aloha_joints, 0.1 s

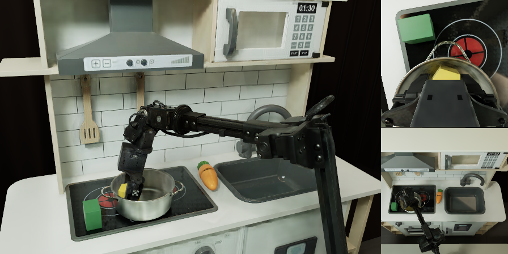R joints 25 18 -10 12 74 -55, 342 195 35, 5 25 -97, 98 -20 0, 37. Camera -203 329 391, 84 -39 -37, -41 -91 3
[0.442, 0.312, -0.181, 0.207, 1.289, -0.967, 0.73]

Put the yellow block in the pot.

[0.448, 0.318, -0.173, 0.207, 1.283, -0.962, 1.00]
